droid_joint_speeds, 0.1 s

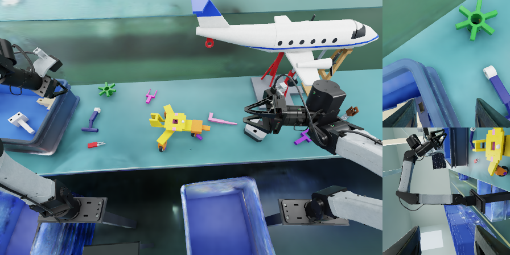R joints 19 67 34 17 -64 79, 231 -162 234, 11 99 -12, -8 -11 -99, 48. L joints 21 98 82 -49 21 48, 399 493 157, 49 -18 -85, -49 -87 -9, 52. Camera -85 -3 714, 49 1 -87, 1 -100 -1

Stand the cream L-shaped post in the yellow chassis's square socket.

[0.00, 0.00, 0.00, 0.00, 0.00, 0.00, 0.50, 0.36, 0.11, 0.11, -0.11, -0.09, -0.05, 0.48]
